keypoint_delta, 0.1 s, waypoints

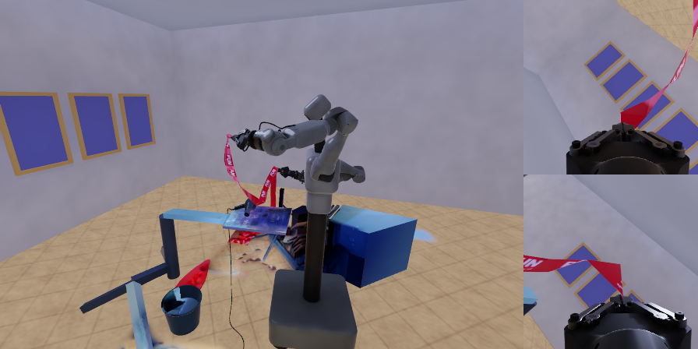R 95 533 1829, -96 -28 -3, 19 -73 65, 3. L -141 179 1133, -65 5 76, -48 75 -45, 2. Camera 783, 0 30 95, 100 0 0

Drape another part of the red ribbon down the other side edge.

R501499500500497504498504498 L500576454524596476513606481
